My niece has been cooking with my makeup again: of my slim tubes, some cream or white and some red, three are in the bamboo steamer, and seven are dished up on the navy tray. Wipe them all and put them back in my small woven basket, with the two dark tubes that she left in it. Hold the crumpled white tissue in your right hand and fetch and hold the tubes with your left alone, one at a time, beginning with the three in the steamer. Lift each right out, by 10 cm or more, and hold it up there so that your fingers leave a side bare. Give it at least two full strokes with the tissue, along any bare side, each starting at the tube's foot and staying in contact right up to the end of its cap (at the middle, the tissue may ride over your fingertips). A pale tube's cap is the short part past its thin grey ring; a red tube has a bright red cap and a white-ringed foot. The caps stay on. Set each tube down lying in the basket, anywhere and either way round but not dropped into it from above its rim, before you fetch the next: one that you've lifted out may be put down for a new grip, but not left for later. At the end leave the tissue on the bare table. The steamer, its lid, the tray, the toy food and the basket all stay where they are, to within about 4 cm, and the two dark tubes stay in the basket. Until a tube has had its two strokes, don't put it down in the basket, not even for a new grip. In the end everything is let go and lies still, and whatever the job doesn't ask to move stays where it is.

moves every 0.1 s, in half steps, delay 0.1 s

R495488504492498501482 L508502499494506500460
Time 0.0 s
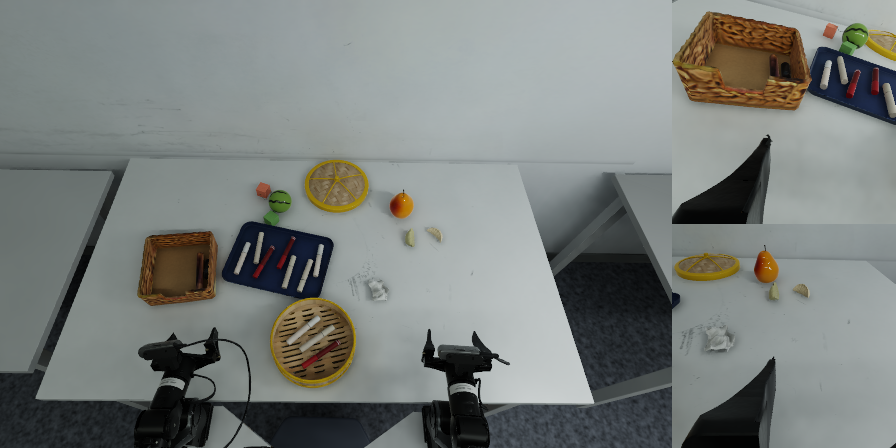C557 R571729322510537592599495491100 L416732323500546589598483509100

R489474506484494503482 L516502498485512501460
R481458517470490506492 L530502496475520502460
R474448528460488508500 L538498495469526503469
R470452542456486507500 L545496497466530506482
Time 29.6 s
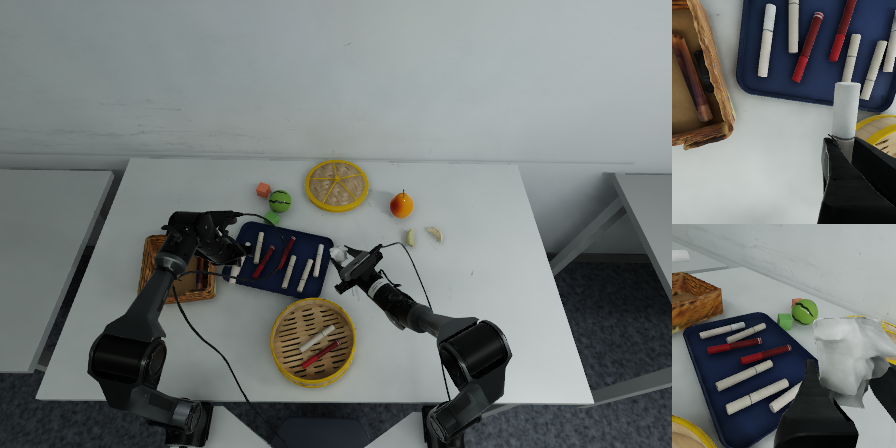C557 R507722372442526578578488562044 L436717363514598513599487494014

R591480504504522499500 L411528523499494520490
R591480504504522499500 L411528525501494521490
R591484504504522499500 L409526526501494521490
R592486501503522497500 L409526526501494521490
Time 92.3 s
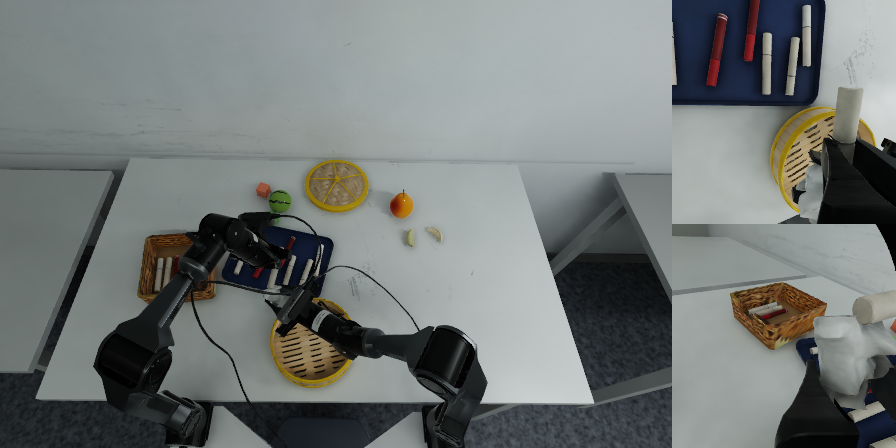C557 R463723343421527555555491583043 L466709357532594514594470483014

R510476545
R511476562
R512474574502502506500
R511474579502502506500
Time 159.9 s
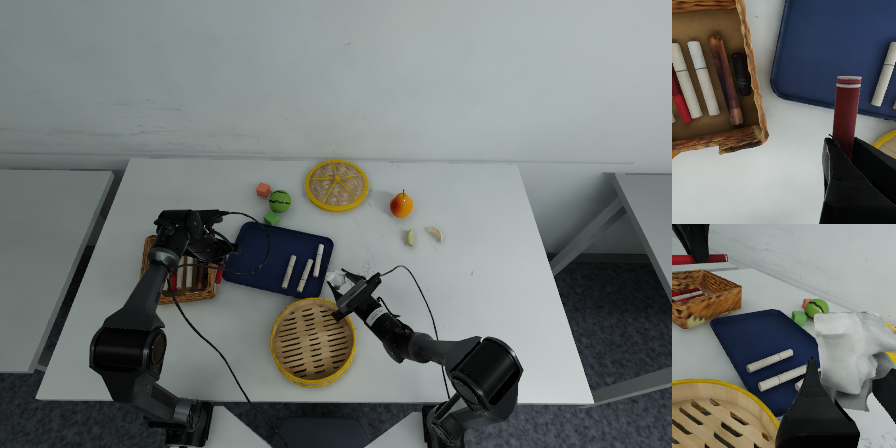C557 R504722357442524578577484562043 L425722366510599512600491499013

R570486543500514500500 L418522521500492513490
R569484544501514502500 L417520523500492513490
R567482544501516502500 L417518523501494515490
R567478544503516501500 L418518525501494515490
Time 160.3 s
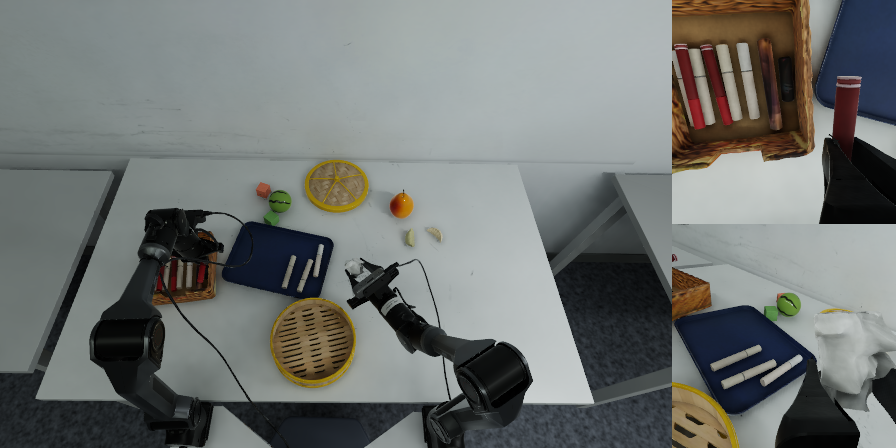C557 R515721364449525583582485555043 L412727368502599510600498504013

R567478544503516501500 L416516528503492514490
R567478544502516499500 L416516528503492514490
R567478544502514499500 L416516528503492514490
R546484528502510499500 L420522524503492514490
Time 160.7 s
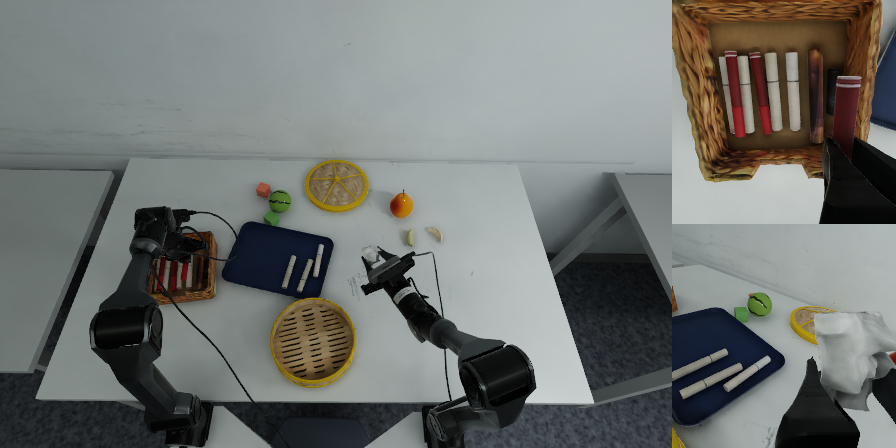C557 R526719372457525587587485547043 L398731372494599509599505509013

R524488513 L421528524501492515490
R510492503 L431540520502494512490
R506492500 L437550520502494512490
R504492501 L454556514503498508490
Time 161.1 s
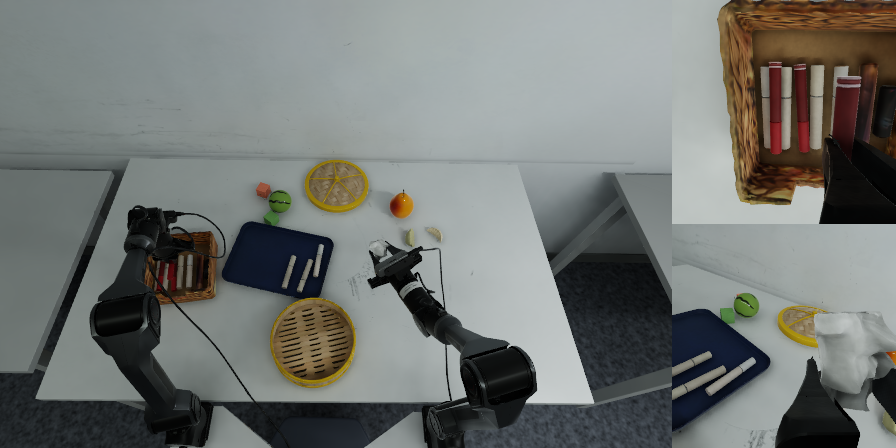C557 R529719374459525588588485545043 L387738375487599509598512513013

R504492501 L469556507
R504494501 L478550504
R503494501 L486530503
R502496499 L490524501
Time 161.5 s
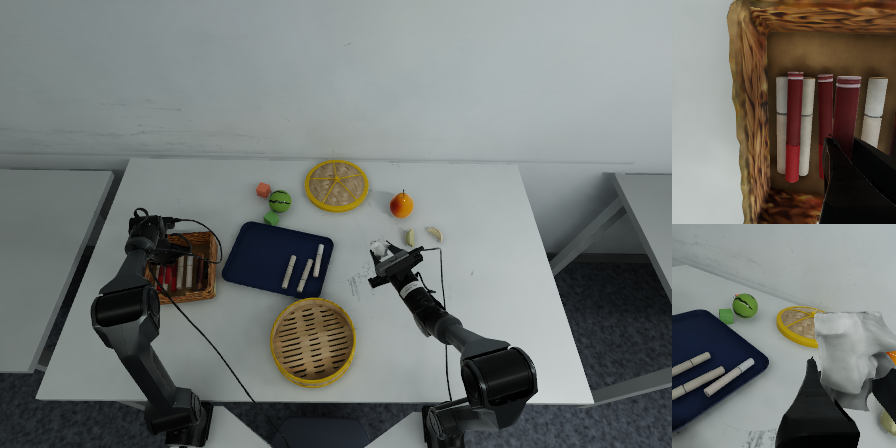C557 R529718374459524588588485545043 L383747375486599508598513514013

L492522501
L492522501
L494520500
L494518500
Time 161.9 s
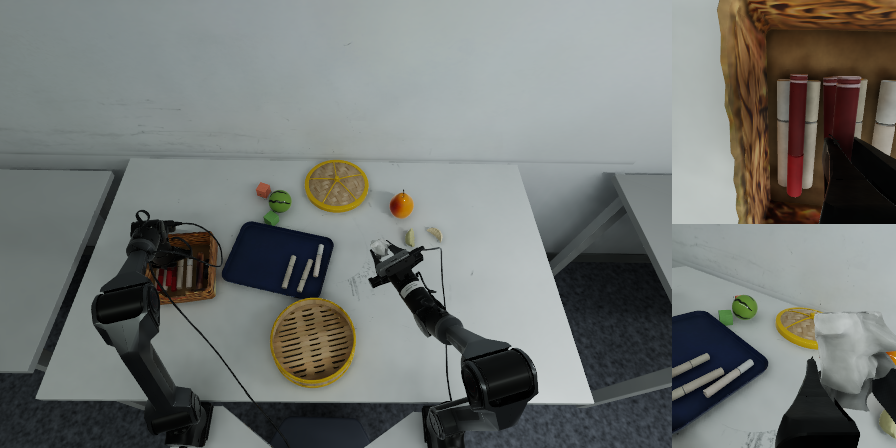C557 R529718374459524588588485545043 L382751375486599509598513513013

L493516498
L493516498
L493516498
L494510500
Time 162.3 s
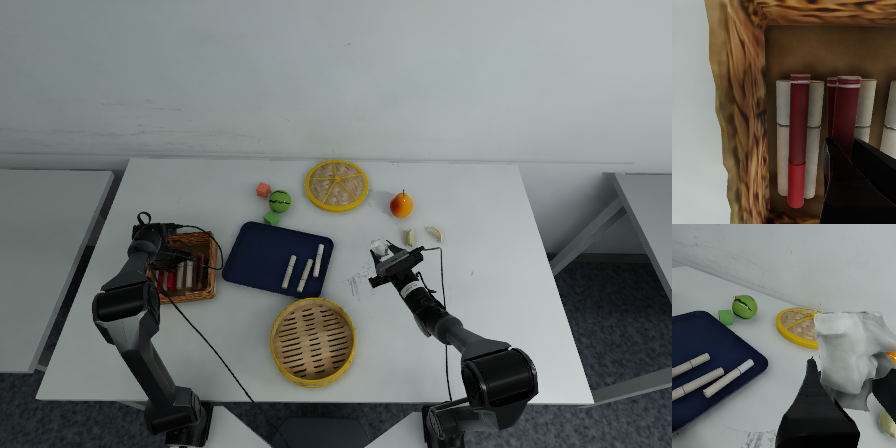C557 R529718374459524588588485545043 L382754375486599509598513513013

L494504500
L496500499
L496498499
L496498499
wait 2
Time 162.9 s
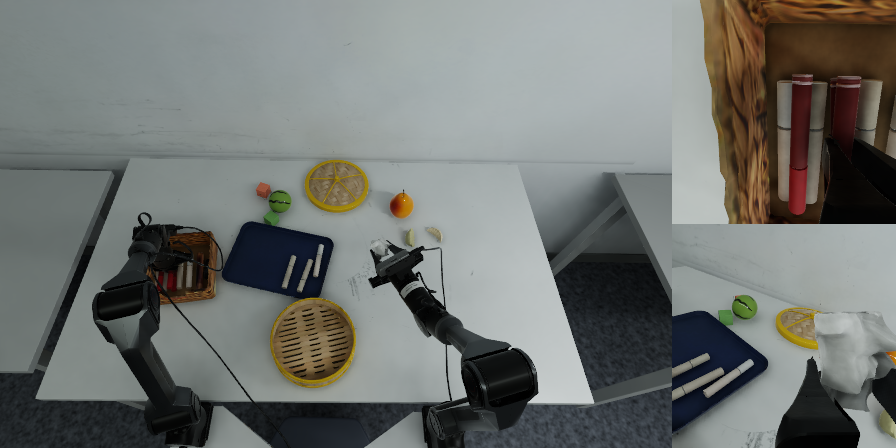C557 R529718374459524588588485545043 L382755375486599509598513513013

hold
hold
hold
L500498500500500500514
L500498500500500500511
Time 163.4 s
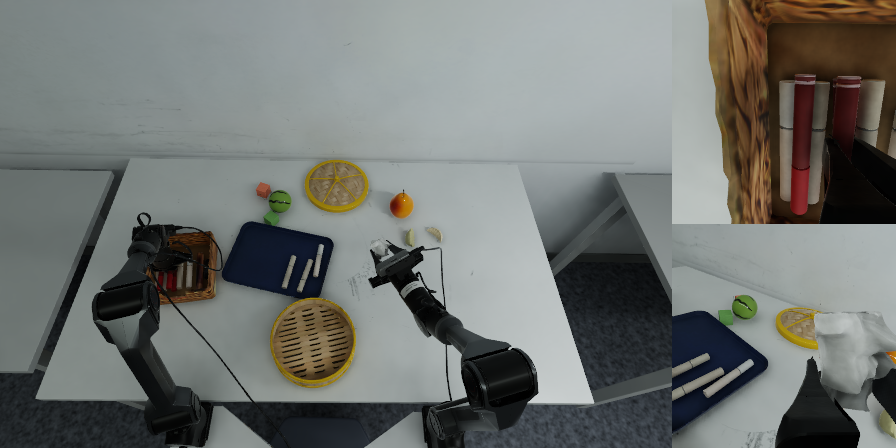C557 R529718374459524588588485545043 L381755375485599509598513513016

L500498500500500500507
hold
hold
hold
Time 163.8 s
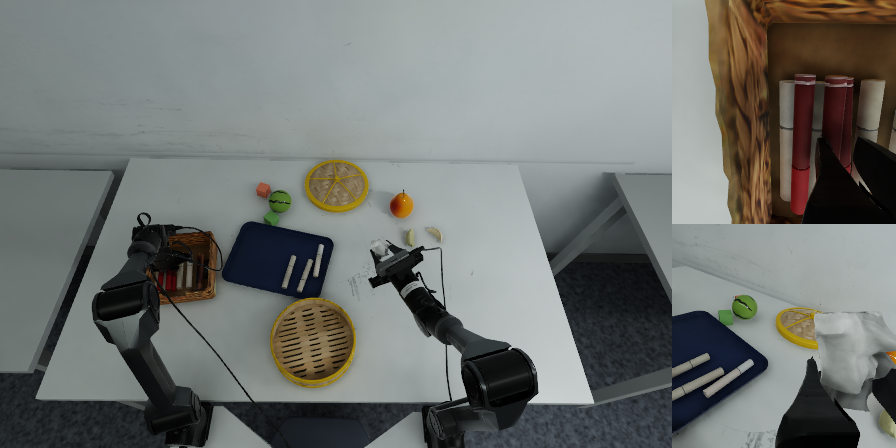C557 R529718374459524588588485545043 L381755375485599509598513513023

L504474499
L509450495
L522412490
L536384489501504497500
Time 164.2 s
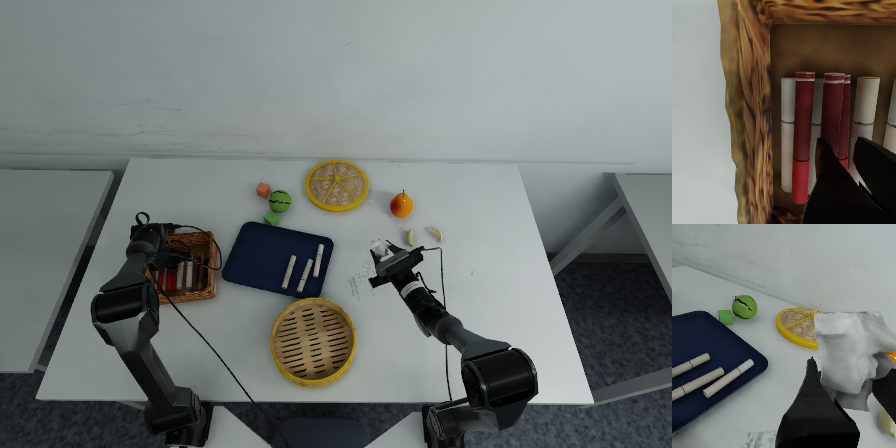C557 R529718374459524588588485545043 L381749374485598509598514514023

L561404493501508497500
L582436496501510496500
L566472500500508494500
L569490503500506494500
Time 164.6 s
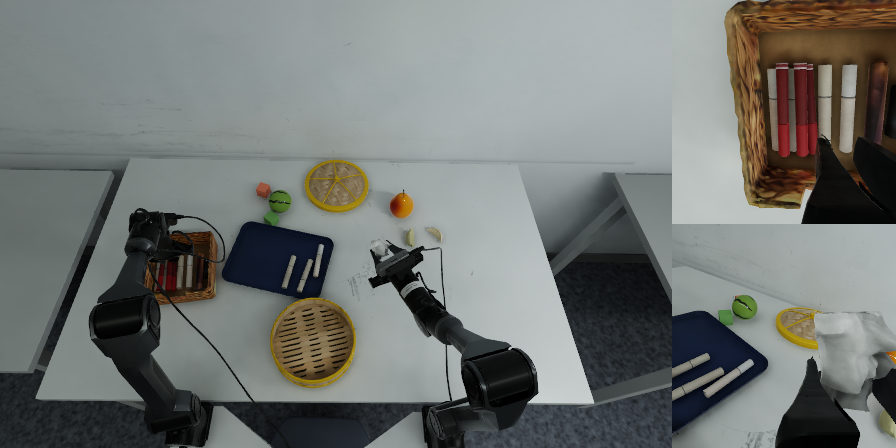C557 R529718374459524588588485545043 L390736373485598510599514507023

L578498504500506494500
L592502503500506494500
L598506501499508492500
L597508499499506492500
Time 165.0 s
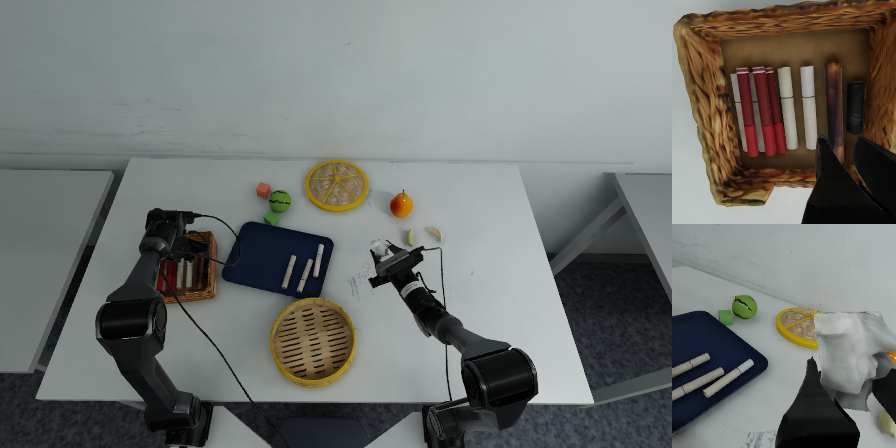C557 R529718374459524588588485545043 L402737374487599511599512503023

L597508499499506492500
L598506501501506491500
L596508502502508493500
L596508502502508493500
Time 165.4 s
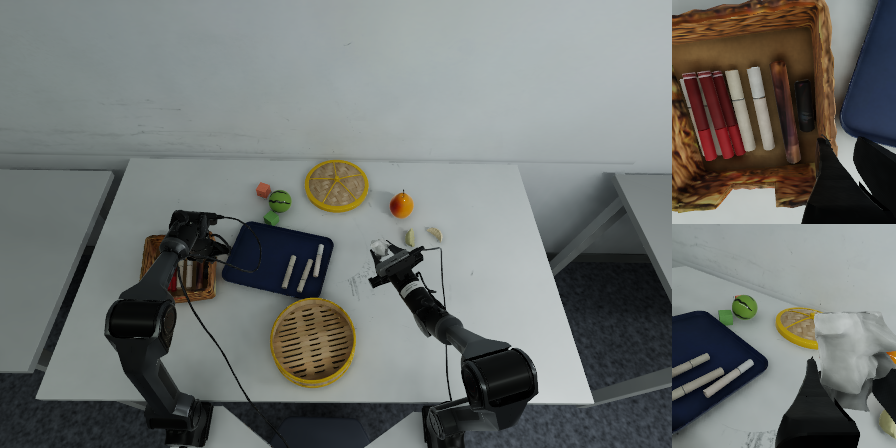C557 R529718374459524588588485545043 L416738375490599511599510497023

L597510504500508494500
L597512504499506492500
L598512506499506492500
L598510506499506492500
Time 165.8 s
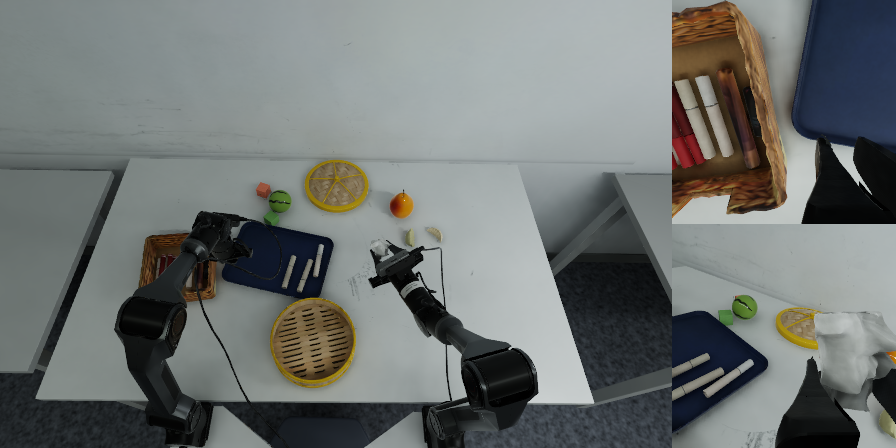C557 R529718374459524588588485545043 L431739375493599512599508491023

L598510506499506492500
L598510506499508492500
L597510504499508492500
L596514502500508494500
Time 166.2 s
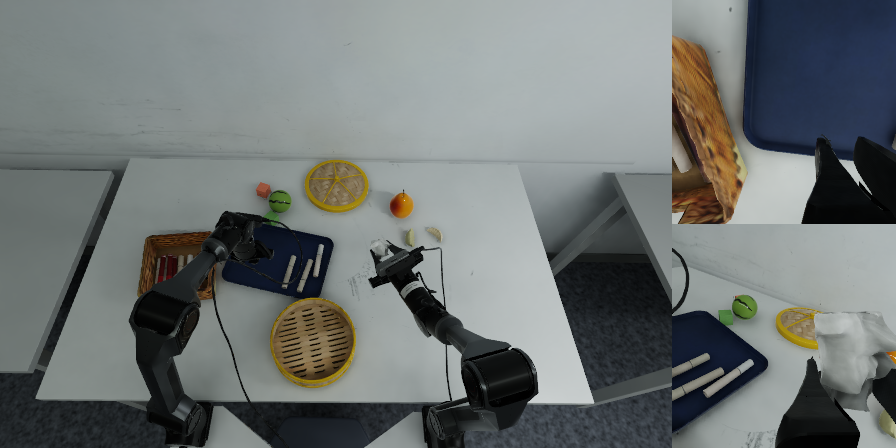C557 R529718374459524588588485545043 L445740376496599513599506485023

L596518502498506494500
L587530501498506494500
L572534500498504494500
L559534498498504494500
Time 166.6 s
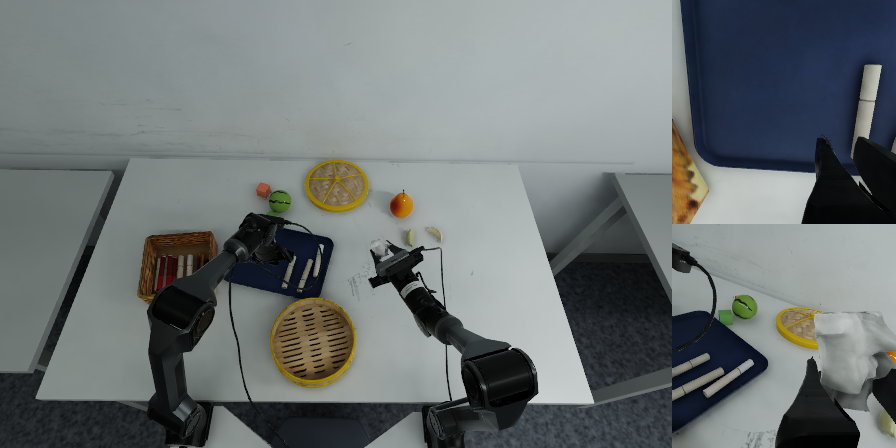C557 R529718374459524588588485545043 L457745376498599512598505480023

L541522502500502494500
L535520502500500494500
L530520502
L530522502
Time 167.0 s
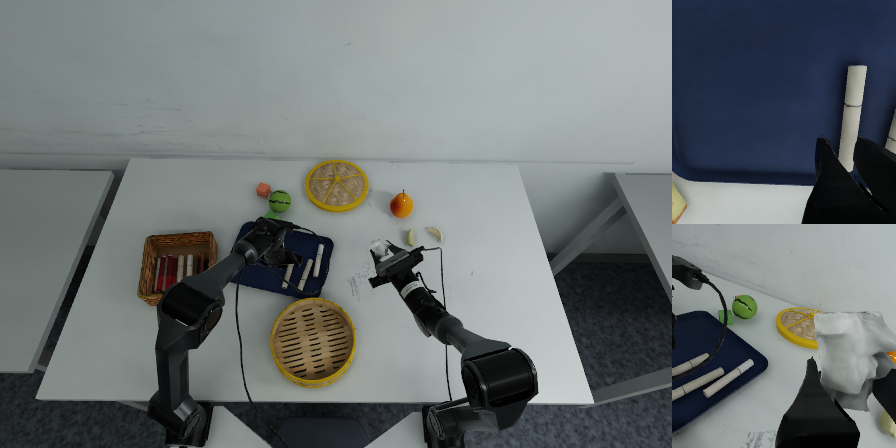C557 R529718374459524588588485545043 L461749377499599512598504479023

L530520500
L527518499
L525516499
L525518499501500496500
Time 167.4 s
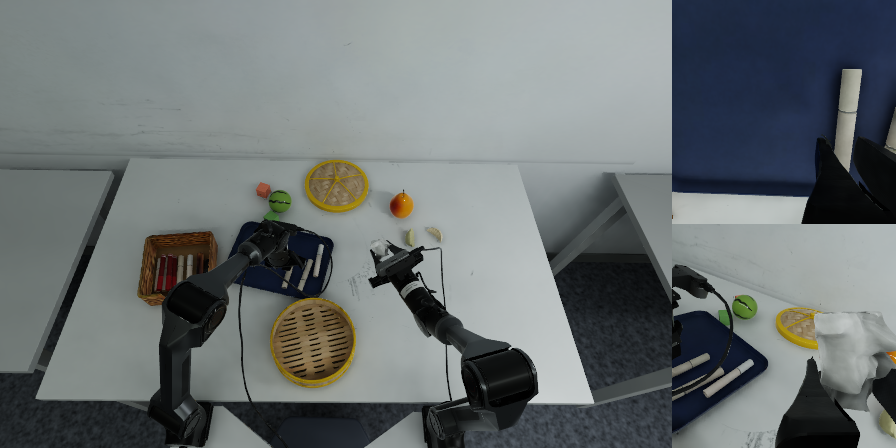C557 R529718374459524588588485545043 L463751377499599512598503479023

L525518499
L521514499
L518510496
L513508495
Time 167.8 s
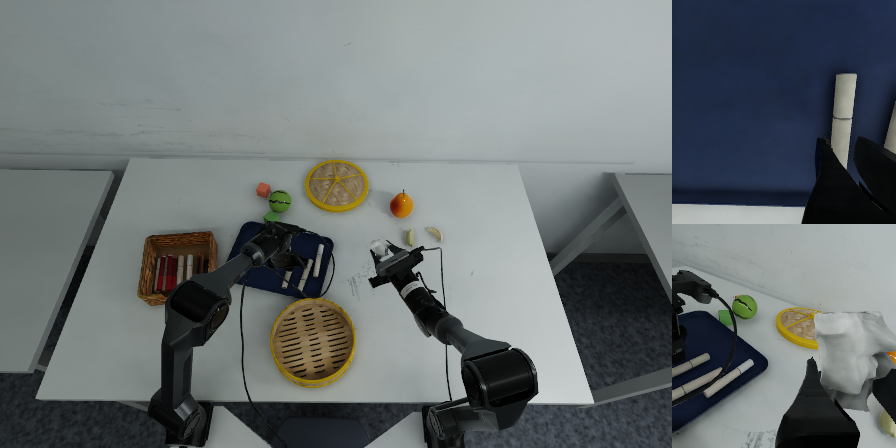C557 R529718374459524588588485545043 L465753377500599513598503478023

L513506495
L513506495
L513506495
L511506496
L508502497
L504500499
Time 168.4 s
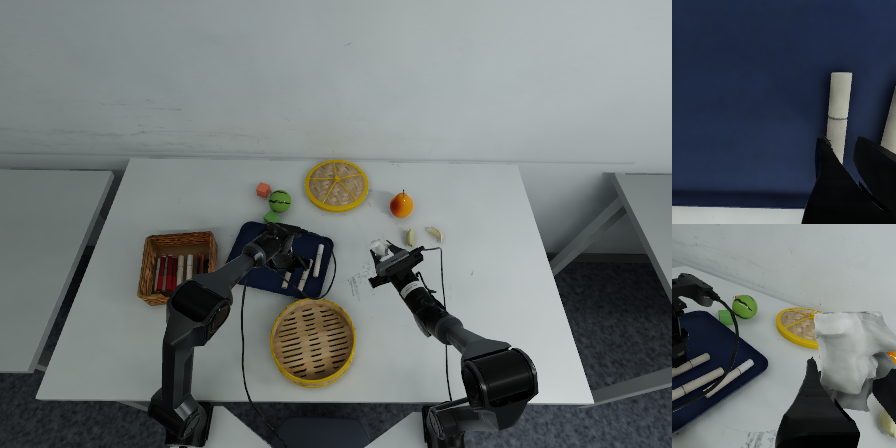C557 R529718374459524588588485545043 L466754377501599512598502479023

hold
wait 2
L503504503500500500507
L504510505500500500507
L504508505
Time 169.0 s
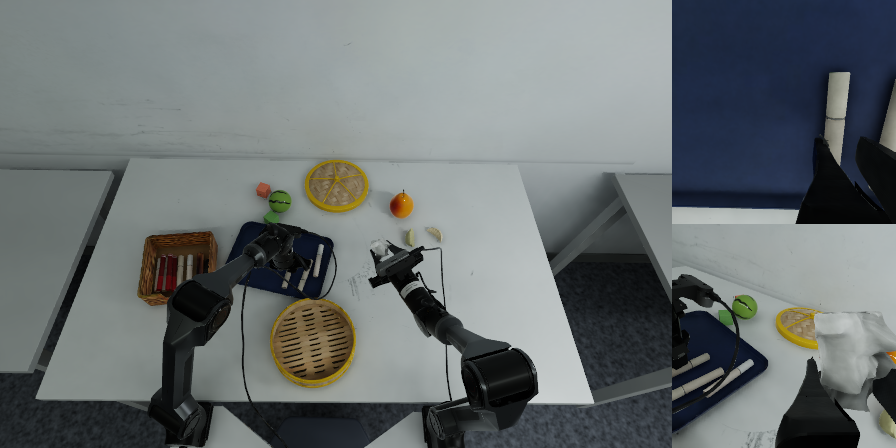C557 R529718374459524588588485545043 L466754377501599512598502479030

L505508509
L506508511
L505506509
L505508507
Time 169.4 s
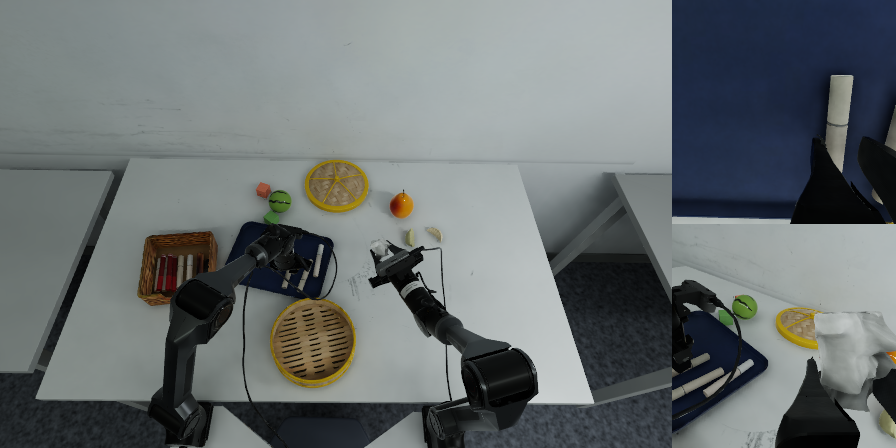C557 R529718374459524588588485545043 L467756377501599512598502479030

L505510507
L503506508
L503508508
L502510506
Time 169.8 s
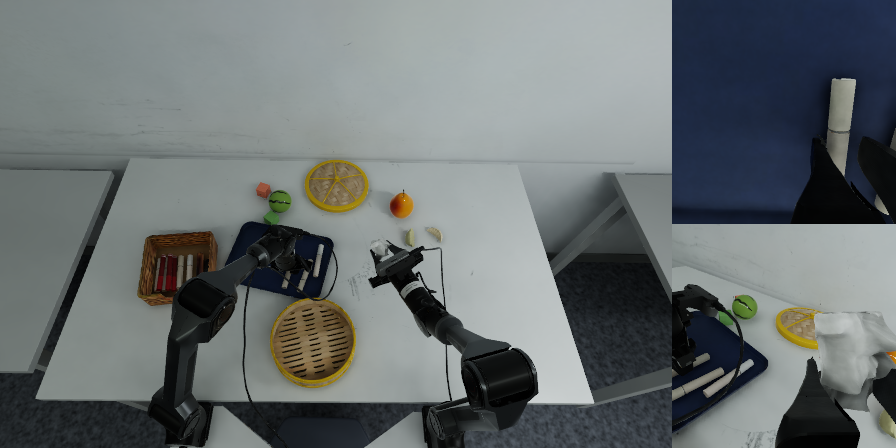C557 R529718374459524588588485545043 L467758378501599512598502479030

L502508506
L501504504
hold
hold
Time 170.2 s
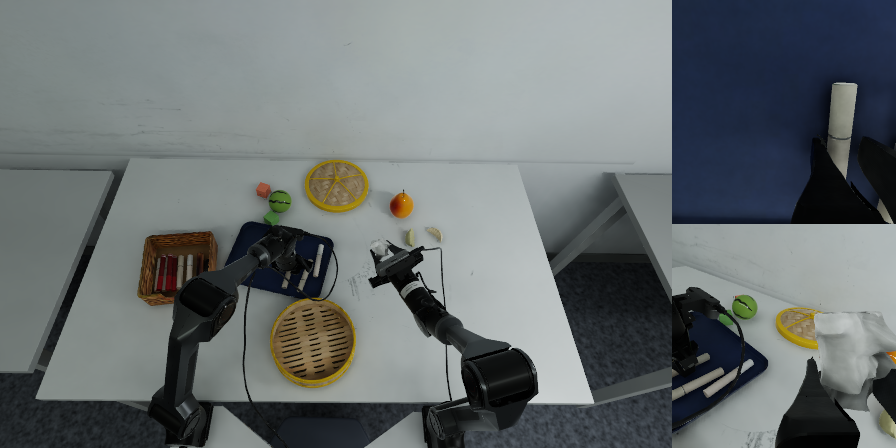C557 R529718374459524588588485545043 L468759378501599512598502479030

hold
R487502492498496501500 L499498503500502500470
R473506484499494503500 L499498503500502500470
R453510470499490503500 L499482498500502500486
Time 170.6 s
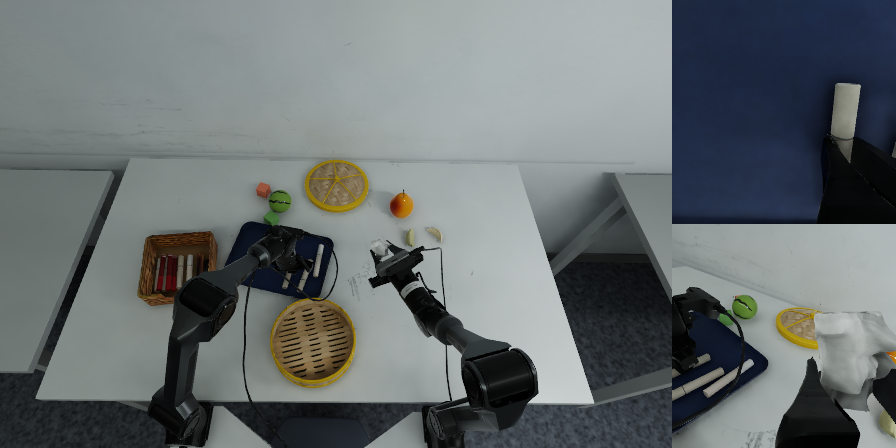C557 R528718373458524588587485546043 L468759378501599512598502479014

R439514460499486503500 L499466496500500500487
R440512464501488502500 L497438491501500496487
R446510466501488502500 L498412488501500491487
R454508472501490502500 L498404488500500487490
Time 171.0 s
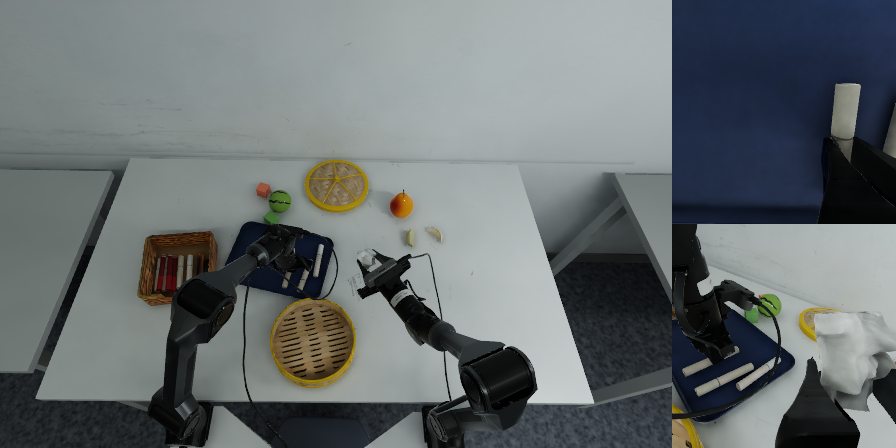C557 R518719366451524584584486553043 L468753377503599512598500480014

R454512472499490503500 L495404487501500485490
R454516472498492501500 L491404482501500485490
R455518474498492501500 L490408483501500485490
R456518473498492501500 L491408474501500485490
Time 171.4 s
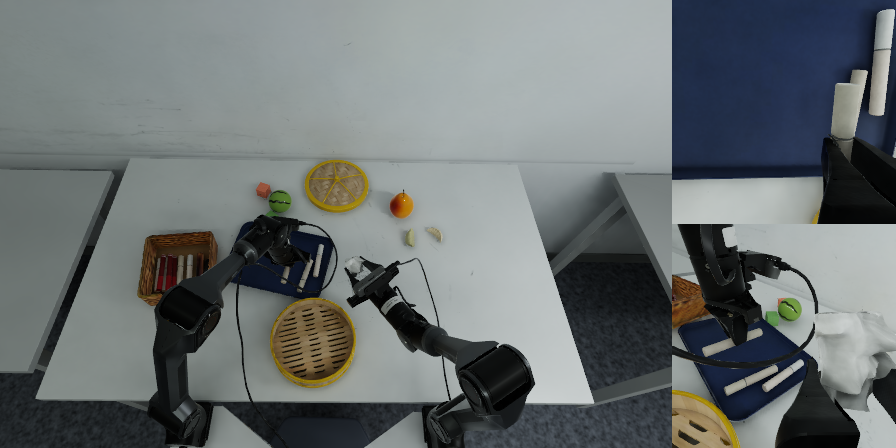C557 R511720361446524581580487558043 L468739374511599512598491480014

R454518472498490501500 L490408467500500483490
R456518471498490501500 L490412465499500485490
R454520472497490499500 L489418457499500485490
R454520472497492499500 L488422449498500484490
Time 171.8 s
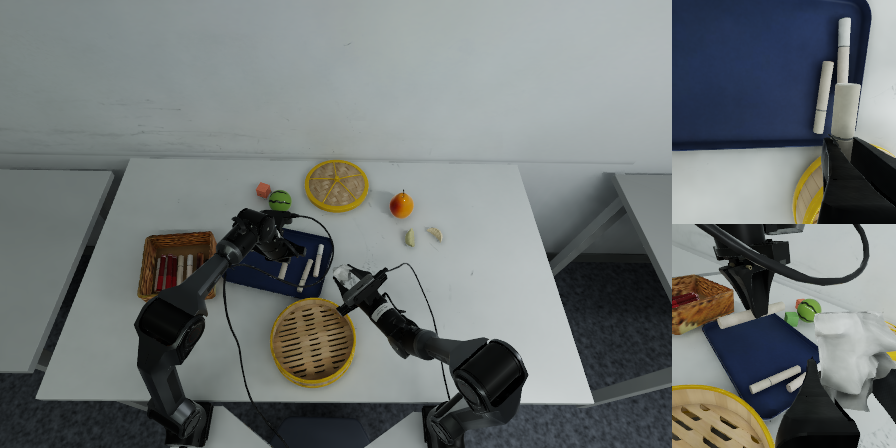C557 R503722356440523577576488563043 L468725370520597513597483481014

R454518472497492499500 L488426447498500484490
R452516473498492501500 L486430441498500484490
R449516471499490503500 L486434437499500485490
R453512476501492502500 L486444443498500488490
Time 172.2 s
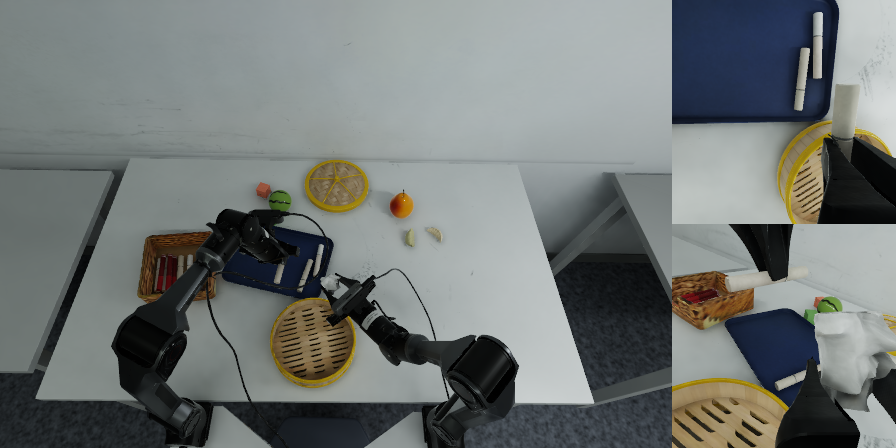C557 R495725351436525573573489568043 L467714361529595514595473482014

R446512473501490502500 L489466464497500492490
R437512467501488502500 L491484482
R427514469499486503500 L490496491
R422514472499486503500 L491498493
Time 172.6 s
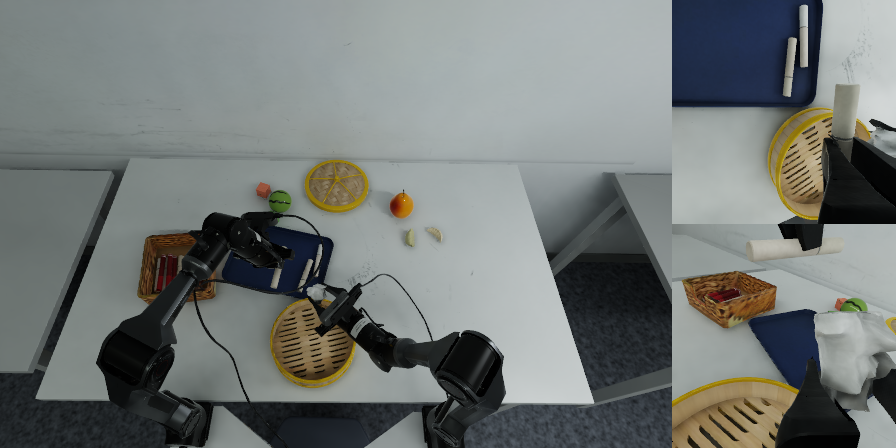C557 R486727345430525567567490573043 L467709358533594513594470482014

R423512487501486502500 L491498493
R429510498501488502500 L492496494
R440508504499490503500 L494496496
R450502503498492501500 L497496497
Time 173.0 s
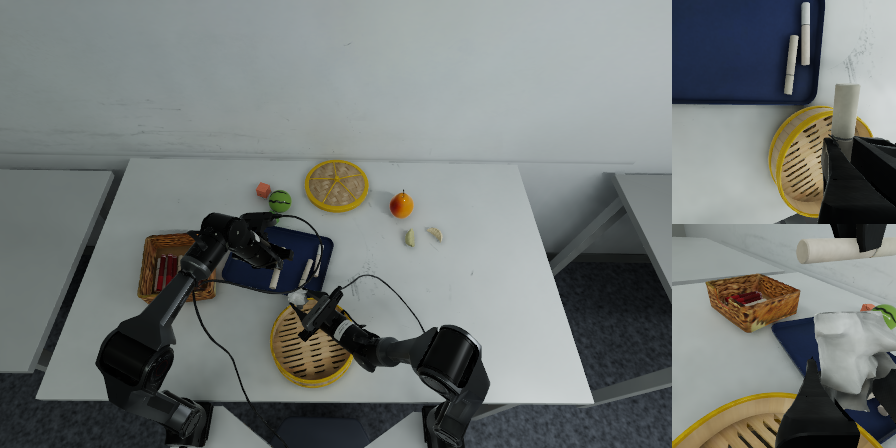C557 R475728344426523563563490577043 L466709357532594513594470483014

R458500500497492499500
R465500498497492499500
R470502498497492499500
R473502497497494499500
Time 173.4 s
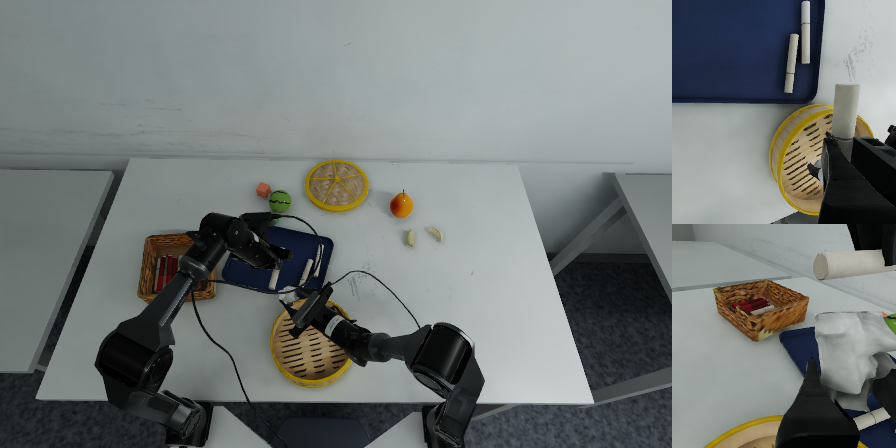C557 R470727345424523560560491579043 L466709357533594513594470483014

R474504499497494499500
R477504500
R476504498497494499500
R480504499
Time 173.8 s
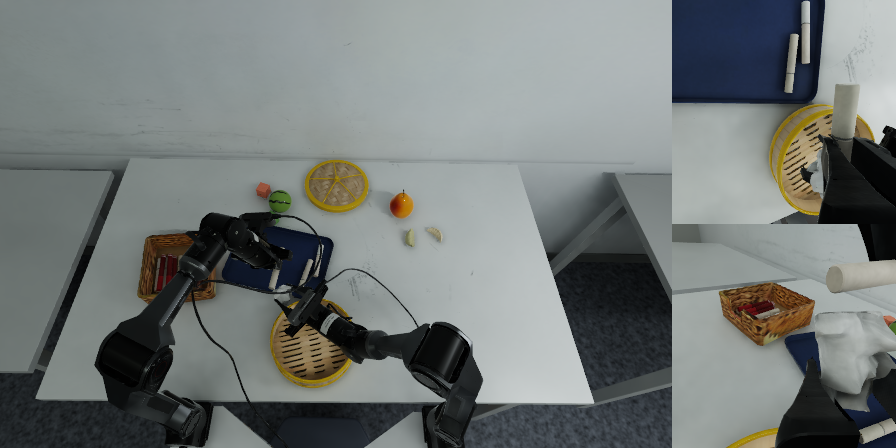C557 R467726345422523559558491581043 L466709357533594513594470483014

R484506497
R490508497
R493510498
R493510498
